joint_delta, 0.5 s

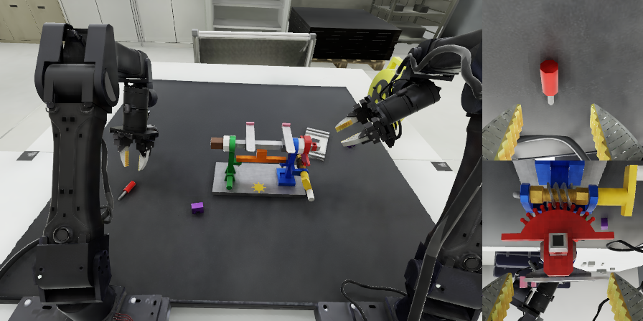R joints -12 117 93 -81 -50 69, 362 -214 172, 1 78 -63, -100 -1 -2, 53. L joints 7 136 108 -89 -8 17, 342 315 64, -45 10 -88, -25 -97 2, 39. Camera -155 38 522, 76 -1 -65, 2 -100 4

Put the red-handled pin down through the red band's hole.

R500500500500500500501 L502514495503481507501
